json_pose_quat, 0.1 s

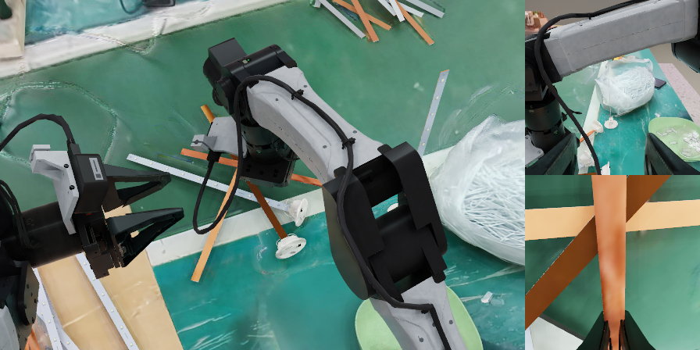R 499 -166 21, 7 -17 -98, 81 -57 16, 9. L 371 4 257, 5 -100 -5, -100 -5 2, 43. Camera 2 4 848, 51 -15 -84, -32 -95 -3
{"right": {"position": [0.499, -0.166, 0.021], "rotation": [0.094, 0.886, 0.453, -0.008], "gripper": 0.009}, "left": {"position": [0.371, 0.004, 0.257], "rotation": [0.478, 0.531, -0.495, 0.494], "gripper": 0.043}}

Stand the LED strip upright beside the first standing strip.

{"right": {"position": [0.508, -0.163, 0.058], "rotation": [0.083, 0.888, 0.452, 0.023], "gripper": 0.000}, "left": {"position": [0.371, 0.004, 0.256], "rotation": [0.477, 0.532, -0.495, 0.494], "gripper": 0.044}}
